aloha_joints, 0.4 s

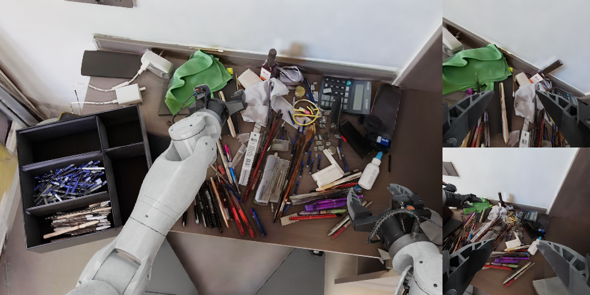R joints -119 -80 125 -134 -1 49 49, 353 -304 236, 78 23 -59, 27 -96 -2, 79. L joints 70 -91 -69 -74 -50 28 34, 592 37 102, 75 -16 -64, 18 -88 43, 79. Camera 104 -18 1148, 32 4 -95, 13 -99 0
[1.230, -1.595, -1.197, -1.295, -0.875, 0.482, 0.595, 1.00, -2.071, -1.388, 2.184, -2.340, -0.020, 0.849, 0.860, 1.00]

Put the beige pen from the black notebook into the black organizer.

[1.025, -1.664, -0.985, -1.039, -1.063, 0.410, 0.924, 1.00, -2.071, -1.388, 2.184, -2.340, -0.020, 0.849, 0.860, 1.00]
